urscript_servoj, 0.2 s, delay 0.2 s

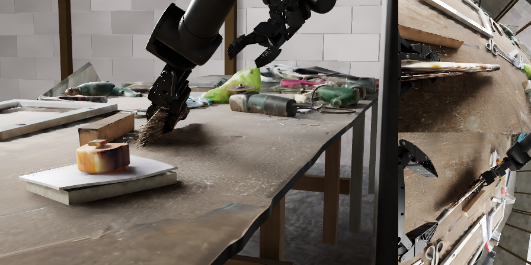R joints 42 -73 21 -79 -28 -46 13, 225 -377 175, 55 61 -57, 81 -57 17, 101. L joints -26 17 -74 -60 -11 0 -8, 379 -82 34, 37 -67 -64, -89 -4 -46, 19. Camera -23 1308 243, 21 -96 -16, -98 -21 0
servoj([0.7374, -1.2750, 0.3638, -1.3872, -0.4924, -0.8065, 0.2351]) # right
rq_move(11) # right
servoj([-0.4584, 0.3025, -1.2876, -1.0555, -0.1884, -0.0025, -0.1324]) # left
rq_move(209) # left

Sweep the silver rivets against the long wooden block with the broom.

rq_move(12) # right
servoj([-0.4939, 0.2694, -1.2790, -0.9678, -0.1758, -0.0476, -0.1478]) # left
rq_move(255) # left
